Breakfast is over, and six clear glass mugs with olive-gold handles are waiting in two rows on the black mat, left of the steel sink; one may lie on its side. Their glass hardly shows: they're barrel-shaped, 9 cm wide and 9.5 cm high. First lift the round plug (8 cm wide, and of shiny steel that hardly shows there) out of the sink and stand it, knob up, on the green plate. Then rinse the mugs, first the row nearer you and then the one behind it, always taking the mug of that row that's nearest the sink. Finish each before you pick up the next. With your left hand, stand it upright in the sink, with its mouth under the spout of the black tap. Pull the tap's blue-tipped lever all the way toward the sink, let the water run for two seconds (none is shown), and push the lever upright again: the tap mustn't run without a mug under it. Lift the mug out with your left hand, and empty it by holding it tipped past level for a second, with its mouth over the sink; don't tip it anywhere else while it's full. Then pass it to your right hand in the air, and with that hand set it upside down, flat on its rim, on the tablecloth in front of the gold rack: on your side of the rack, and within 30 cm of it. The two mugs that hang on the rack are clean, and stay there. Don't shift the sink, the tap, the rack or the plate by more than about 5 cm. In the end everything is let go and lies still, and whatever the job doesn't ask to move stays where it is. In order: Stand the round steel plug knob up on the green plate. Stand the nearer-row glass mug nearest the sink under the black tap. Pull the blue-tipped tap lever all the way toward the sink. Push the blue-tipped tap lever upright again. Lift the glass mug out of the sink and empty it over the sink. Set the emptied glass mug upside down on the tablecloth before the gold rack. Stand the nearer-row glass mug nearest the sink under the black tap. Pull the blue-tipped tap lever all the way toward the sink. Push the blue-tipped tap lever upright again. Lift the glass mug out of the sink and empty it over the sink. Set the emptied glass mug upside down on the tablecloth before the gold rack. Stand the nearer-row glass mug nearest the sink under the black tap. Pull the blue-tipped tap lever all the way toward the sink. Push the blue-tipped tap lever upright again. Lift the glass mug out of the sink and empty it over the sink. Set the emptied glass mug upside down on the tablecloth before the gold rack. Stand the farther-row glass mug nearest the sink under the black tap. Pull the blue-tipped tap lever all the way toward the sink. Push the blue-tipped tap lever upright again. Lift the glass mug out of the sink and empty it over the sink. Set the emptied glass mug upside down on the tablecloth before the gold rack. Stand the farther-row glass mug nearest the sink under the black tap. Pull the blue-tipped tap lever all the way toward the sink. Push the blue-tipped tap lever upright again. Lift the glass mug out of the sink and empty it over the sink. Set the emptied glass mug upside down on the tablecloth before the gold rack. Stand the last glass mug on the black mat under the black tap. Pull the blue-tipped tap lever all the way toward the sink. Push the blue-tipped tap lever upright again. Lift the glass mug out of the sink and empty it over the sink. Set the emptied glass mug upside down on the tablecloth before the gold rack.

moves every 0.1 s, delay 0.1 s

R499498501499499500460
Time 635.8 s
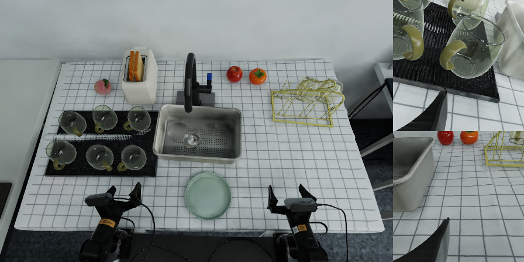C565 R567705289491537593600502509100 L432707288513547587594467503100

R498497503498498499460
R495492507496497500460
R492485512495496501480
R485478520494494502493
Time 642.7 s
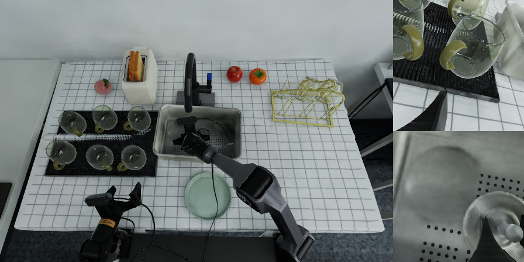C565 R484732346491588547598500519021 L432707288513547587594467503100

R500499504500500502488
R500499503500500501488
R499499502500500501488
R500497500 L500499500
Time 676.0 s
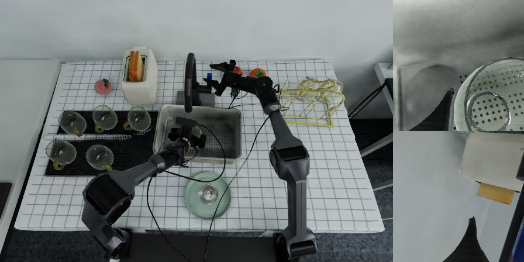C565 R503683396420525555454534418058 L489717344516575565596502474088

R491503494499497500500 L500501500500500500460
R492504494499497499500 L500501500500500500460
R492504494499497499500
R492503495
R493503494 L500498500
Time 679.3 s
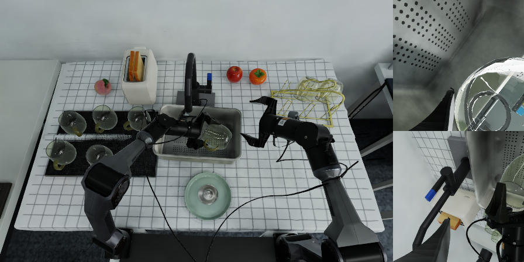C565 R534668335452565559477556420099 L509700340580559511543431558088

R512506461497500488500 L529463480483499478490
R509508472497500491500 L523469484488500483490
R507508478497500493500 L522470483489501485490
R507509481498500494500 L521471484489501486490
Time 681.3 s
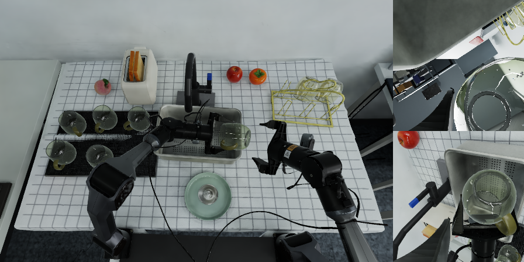C565 R540667316467573560485559421099 L522687332595531501516447583088

R500504498 L503486495501502496490
R500503499 L501489498501501497490
L500492500
L500495501
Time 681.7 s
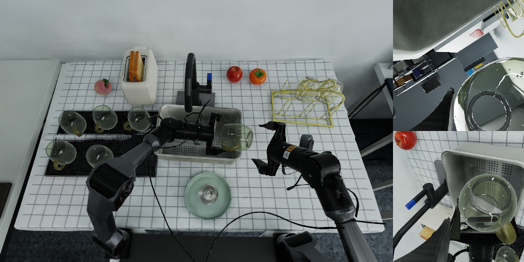C565 R540668315467573559486558420099 L523685331596528499516448584088

L500497501
hold
hold
hold
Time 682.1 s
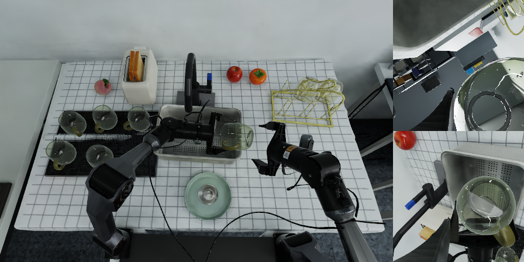C565 R540668315467574559486558420099 L523684331596527499516447583088

hold
R498503502
R497506505
R492514512499500500500
R488519519499500500500
R490517517
R491516516
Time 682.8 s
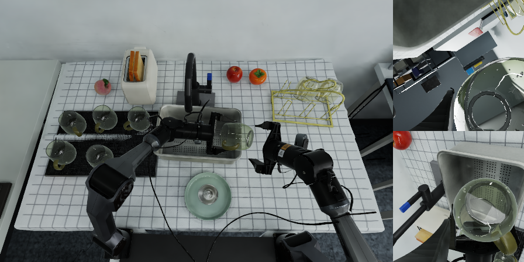C565 R538673318467575557487557419099 L523684331596527499516447583088

R491515515
R491515515500500500500
R493512513
R494510512
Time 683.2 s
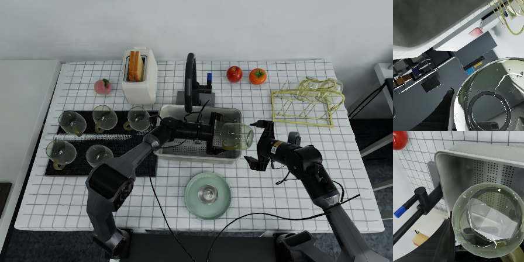C565 R535677321467575557488556418099 L523684331596527499516447583088

R495508510
R495508510
R495508510
R496507509
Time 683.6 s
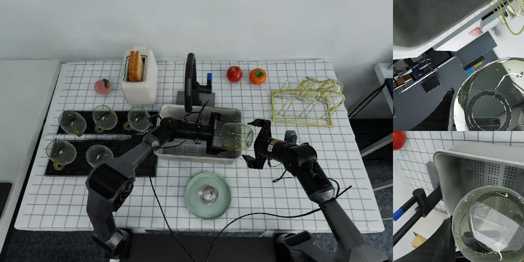C565 R534680323467576556488556418099 L523684331596527499516447583088

R496507508
R496507507
R497505507
R498503506
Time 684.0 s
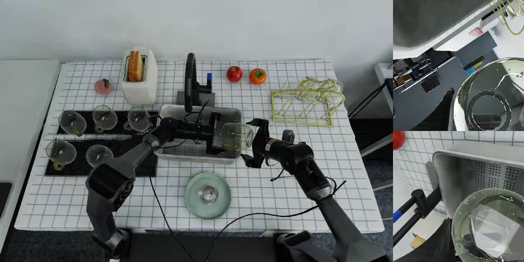C565 R533682324467576556488556418099 L523684331596527499516447583088

R499502505500501501460
R499502505501501501460
R498502503500500500460
R498503502499500500460
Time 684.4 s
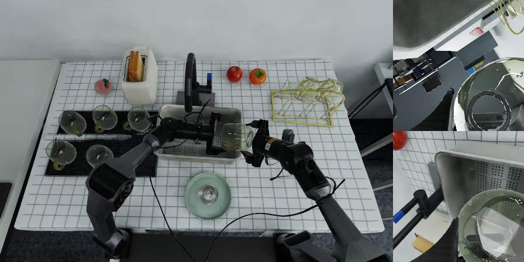C565 R534681325467575557487557419083 L523684330596527499516446583088

R498503502499500500460
R498503502499500500460
R499502501
R499502500
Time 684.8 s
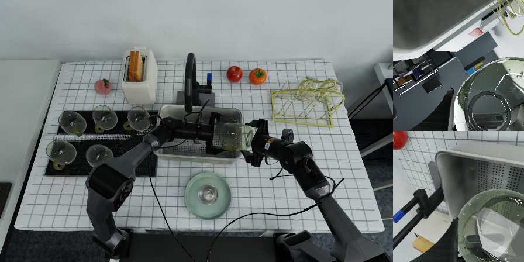C565 R533682326467575557488557419083 L523684331596527499516446583088

hold
hold
hold
L501500499500500500514
L501500499500500500513
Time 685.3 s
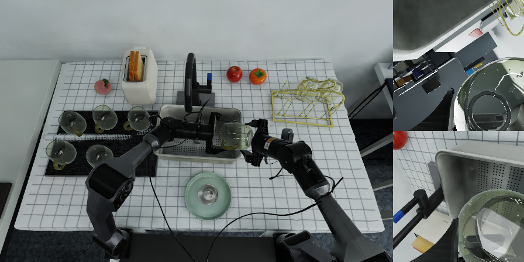C565 R533682326467575557488557419083 L523684331596528499516446583089

L501500499500500500511
R501497499 L500502499
R500495499 L499502500
R500495499 L499503500
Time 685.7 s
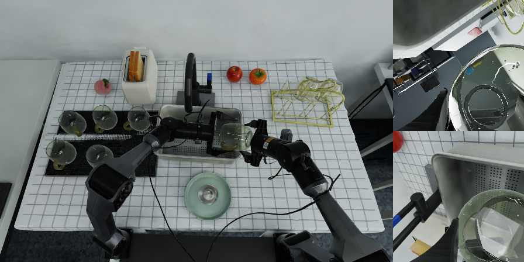C565 R533683326468576556487555417083 L523683331596527499515447583099

R501496499 L499503500
R503494499 L496503500
R506493498 L493503500
R514492497502498499490 L485500497502499502500
R521492496502497497490 L479499494503499504500
R529491497504494494490 L470499487506498506500
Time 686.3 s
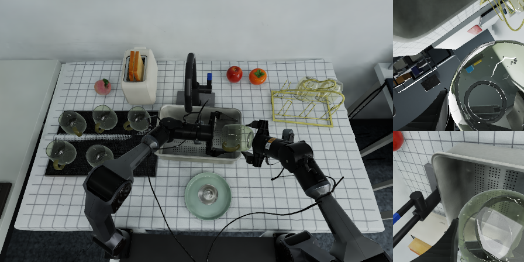C565 R535683325467577555490555417083 L522680329597526499515446583100

R532490498505492493490 L464502482508497509500
R525489500505493495490 L470508484507497509500
R524488504506493495490 L470514482509497511500
R526488506507492494490 L468518479511497513500
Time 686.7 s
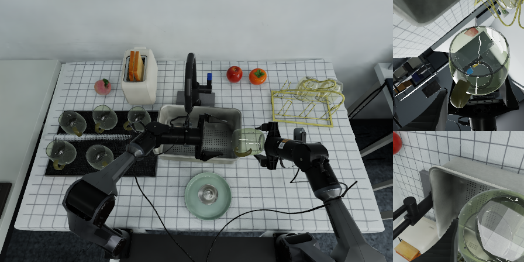C565 R544683322469580552502555417083 L513674323596528504514440578100

R526488508508492494490 L466519478511497514500
R528488510509491493490 L464521480512498516500
R530488512509490492490 L461523481513499517500
R528488512508491493490 L464524484511499516500
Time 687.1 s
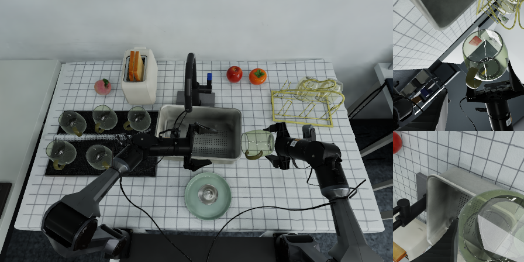C565 R552684322469581550517557419083 L503674315592537511519432570100

R530491514508490492490 L461526487512499517500
R533494515508489491490 L457527489512500519500
R530495515507490492490 L462525492510500517500
R532495515507490492490 L460525494510501518500
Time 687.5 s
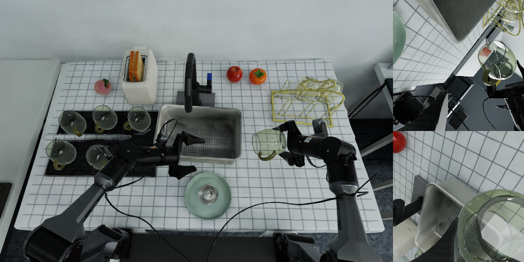C565 R562684324471581550533558426083 L492676309587547517528425560100

R534496516508489491490 L457526494510501518500
R531496515508490492490 L461525494509502517500
R533497515508489491490 L459524494508502518500
R536498516508489491490 L456524495508503519500
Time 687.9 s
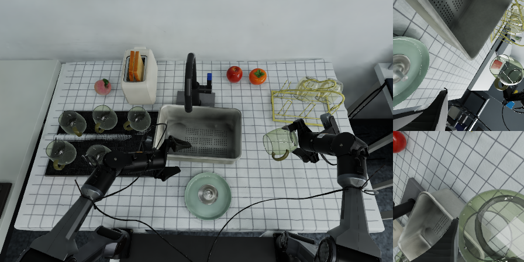C565 R571685326472582549549557434083 L481678308580556524539423551100

R534498515507490491490 L458523495507503518500
R535499516508489491490 L456523495507503518500
R536500516508489490490 L454523495507503519500
R534499515508490491490 L458522495506502518500
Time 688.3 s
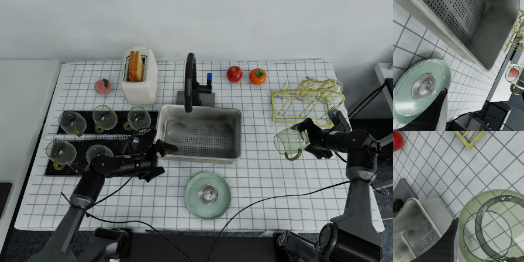C565 R582688328473583549563554444083 L469680306571564530551425542100

R536501515509489490490 L456521495506502519500
R539502516509489490490 L454521495506502520500
R535501516509490490490 L458520495504502518500
R538502517510490489490 L457520495504502519500
